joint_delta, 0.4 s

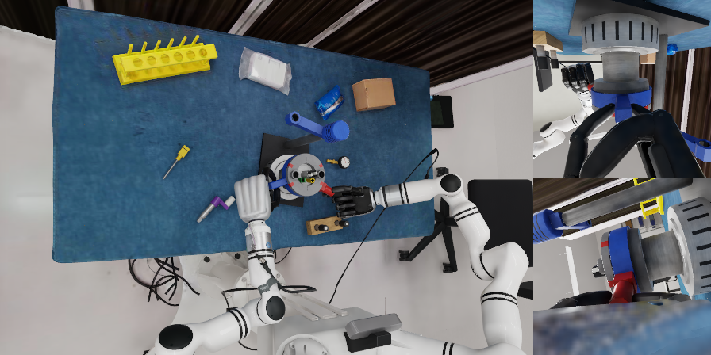R joints 48 -96 57 -40 125 75 -95, 369 -68 120, 41 90 14, -22 24 -95, 18, tips -10 99 115, -28 115 144, -26 72 85, -38 80 64, -56 81 57. L joints -19 -111 -24 -109 48 74 32, 385 92 118, 33 -92 -22, 94 33 1, 17, tips 21 98 107, 47 120 135, 41 79 83, 54 82 67, 68 86 54. Camera 345 507 967, 6 -42 -91, -1 -91 42

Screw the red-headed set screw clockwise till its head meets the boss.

R501499501506502503497510t500500500 L500500500500500499500483t500500501i500500500
